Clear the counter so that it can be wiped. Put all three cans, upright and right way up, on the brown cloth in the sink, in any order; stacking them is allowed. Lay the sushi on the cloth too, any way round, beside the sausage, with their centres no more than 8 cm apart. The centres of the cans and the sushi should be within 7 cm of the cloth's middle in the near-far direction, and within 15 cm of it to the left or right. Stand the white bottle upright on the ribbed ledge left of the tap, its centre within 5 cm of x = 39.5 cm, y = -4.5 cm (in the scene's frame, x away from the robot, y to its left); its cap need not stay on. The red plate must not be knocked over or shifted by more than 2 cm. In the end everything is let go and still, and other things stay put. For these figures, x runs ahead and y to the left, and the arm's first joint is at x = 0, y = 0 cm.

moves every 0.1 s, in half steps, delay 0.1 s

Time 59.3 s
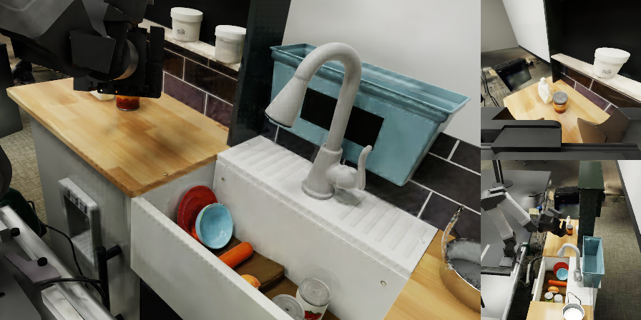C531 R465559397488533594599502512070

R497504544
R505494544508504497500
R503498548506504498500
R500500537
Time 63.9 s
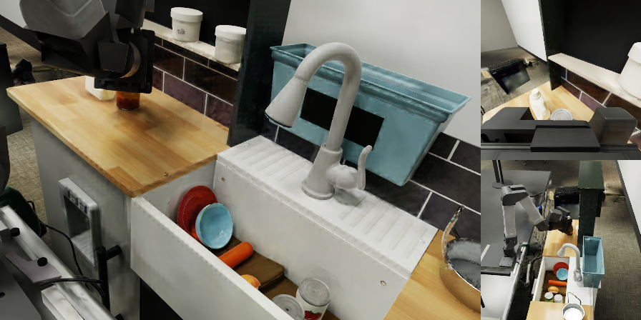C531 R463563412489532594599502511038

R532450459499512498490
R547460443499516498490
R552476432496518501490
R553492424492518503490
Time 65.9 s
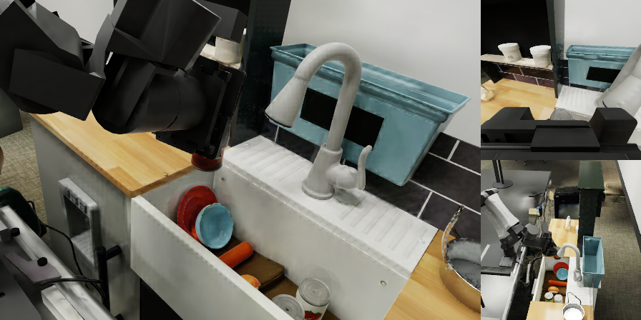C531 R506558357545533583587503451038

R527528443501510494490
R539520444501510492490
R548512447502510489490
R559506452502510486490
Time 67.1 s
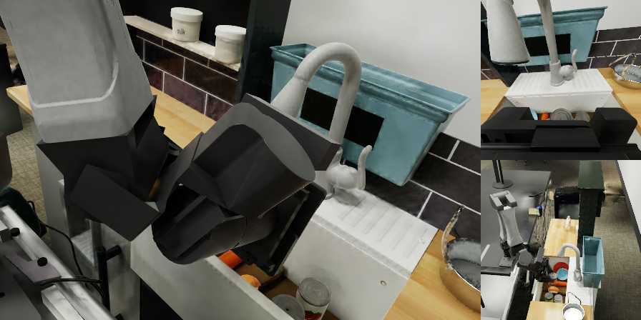C531 R529574336561537570573509432038

R572490490499498481490
R563492491500498483490
R561492492500500483490
R557496493498500484490
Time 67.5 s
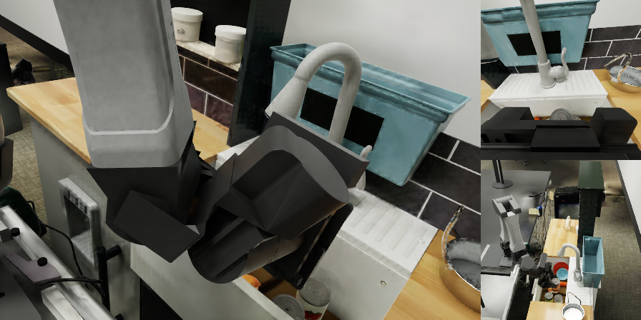C531 R536577335562536570573507431038

R554498493499500486490
R547492493499500486490
R542492494499500486490
R538494494499500486490
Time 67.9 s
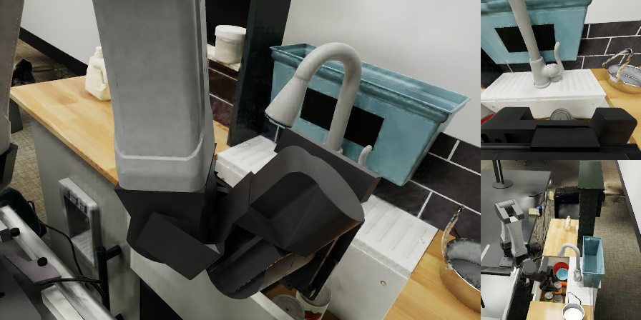C531 R540580334563535570573506431038

R538498494499500488490
R535494494499500488490
R535492494499500488490
R532494494499500488490
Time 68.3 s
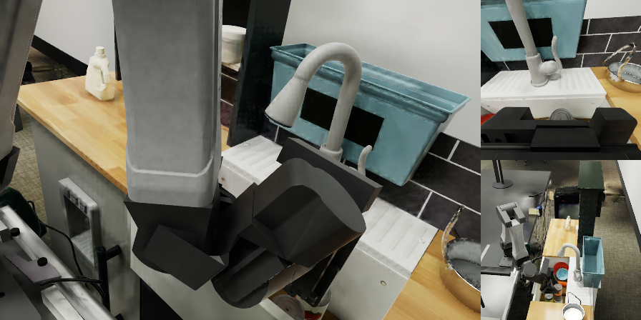C531 R541582334563535570573506431038

R531498495499500488490
R528498494500500490490
R528494494500500490490
R524494495500500493490
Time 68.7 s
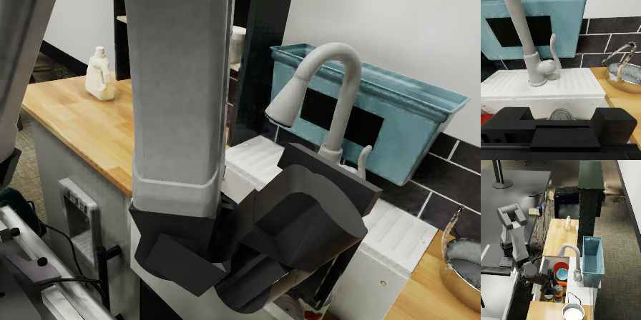C531 R542583334564533570573504431038

R522494496500500493490
R521494495
R521494495
R521494495
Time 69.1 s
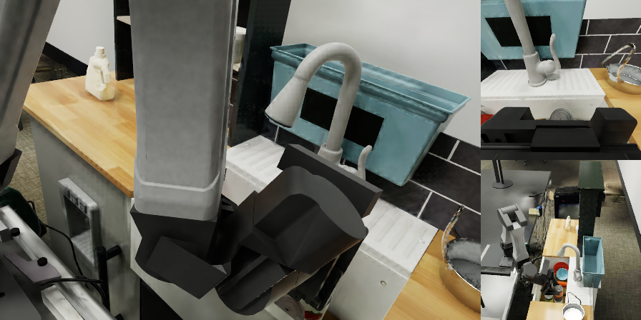C531 R543583334564533570573503432038

R516494495
R512494496
R506494498
R504496499
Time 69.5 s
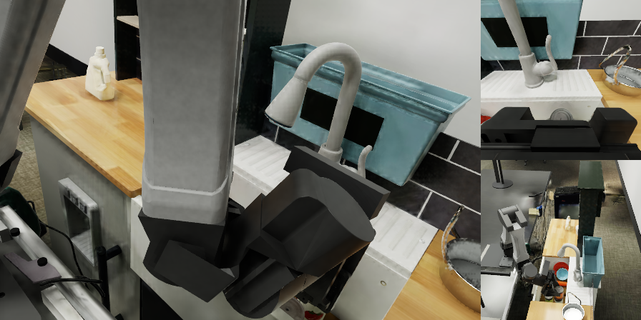C531 R545583334565532569572502431038

R503496500
hold
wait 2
R500498503500498500533
R498498501500498500533
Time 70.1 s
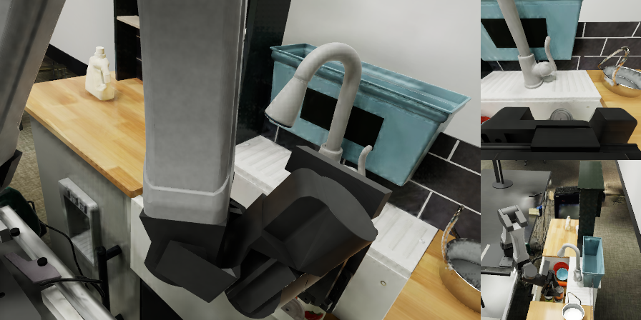C531 R545583334565532569572502431038

R498498501500498500532
R497500502501498502511
hold
hold
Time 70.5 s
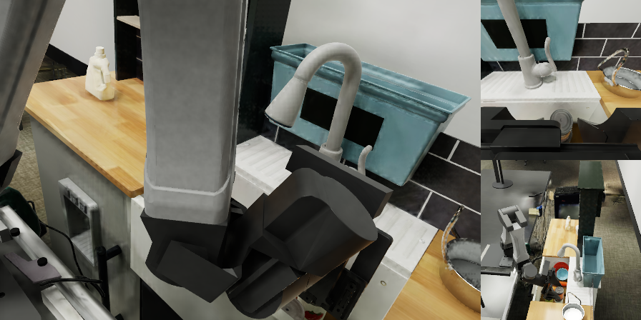C531 R545582334565531569573502431071

hold
hold
hold
R497478500
R496456498
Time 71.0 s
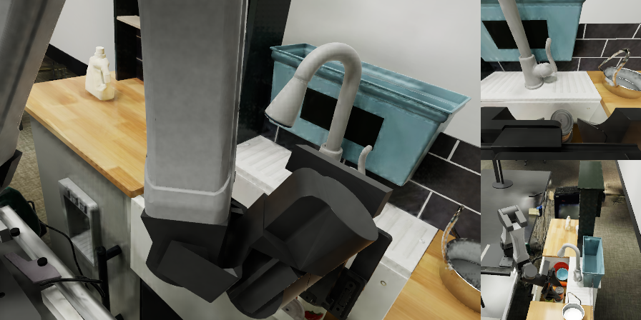C531 R545583334564532570573503432070

R492432499502498499500
R487416499502496493500
R465424503505492494500
R443440507506488498500
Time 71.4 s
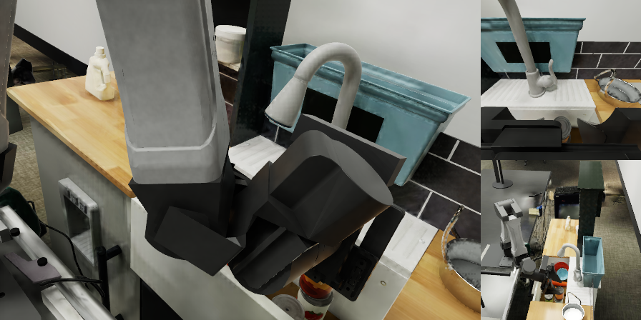C531 R545572333565529571574500432070

R417462519508484501500
R398482527509480506500
R393496536509478506500
R395498540508476504500
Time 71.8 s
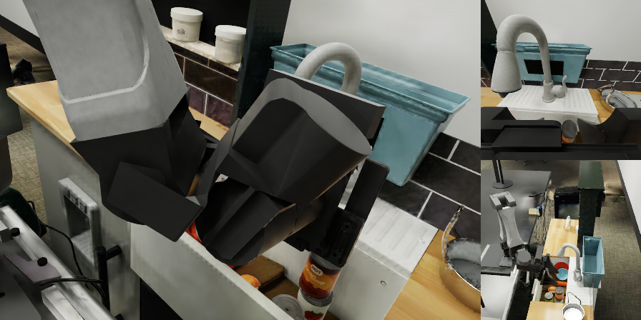C531 R536563335561523576578499437070

R399496542507476502500
R403496546506474501500
R403498551504472502500
R401504555504470505500
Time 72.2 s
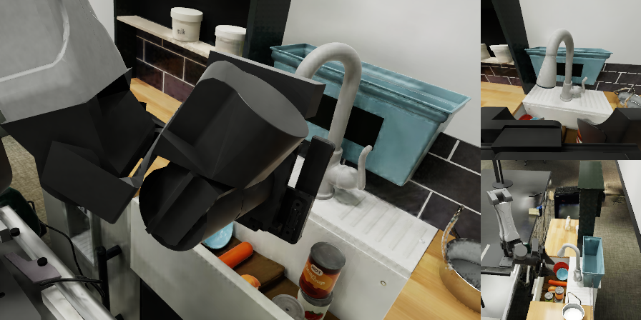C531 R522560341552520583585500447070

R399510559504468505500
R399514559502468506500
R400518560500464507500
R403518561500462507500
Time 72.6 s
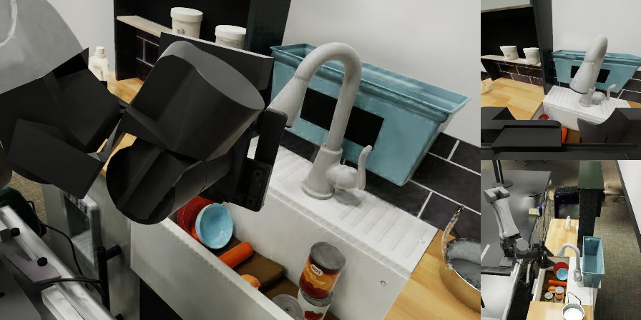C531 R511558348540518590592499460070

R408520560500462507500
R408522560499462508500
R412520562496462508500
R416516561495464506500
